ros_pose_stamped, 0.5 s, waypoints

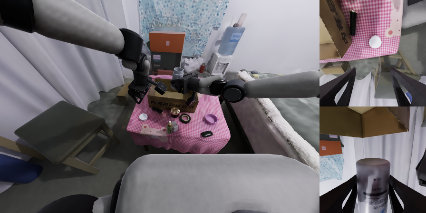R 496 -21 205, 72 64 -25, -66 75 4, 50. L 419 150 162, 8 14 -99, -95 30 -4, 66. Base. Camera 65 59 461, 70 1 -72, 0 -100 -1
right_pose: {position: {x: 0.4958, y: -0.0206, z: 0.2049}, orientation: {x: -0.267, y: 0.743, z: 0.229, w: 0.569}}
right_gripper: {position: 0.0497}
left_pose: {position: {x: 0.4189, y: 0.1499, z: 0.1621}, orientation: {x: -0.590, y: 0.803, z: 0.031, w: 0.073}}
left_gripper: {position: 0.0662}
base: {forward: 0.0000, left: 0.0000, turn_left: 0.000}

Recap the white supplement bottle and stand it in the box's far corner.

right_pose: {position: {x: 0.4917, y: -0.0158, z: 0.2041}, orientation: {x: -0.291, y: 0.736, z: 0.225, w: 0.569}}
right_gripper: {position: 0.0091}
left_pose: {position: {x: 0.4144, y: 0.1586, z: 0.1074}, orientation: {x: -0.554, y: 0.819, z: 0.075, w: 0.127}}
left_gripper: {position: 0.0669}
base: {forward: -0.0013, left: 0.0000, turn_left: 0.000}
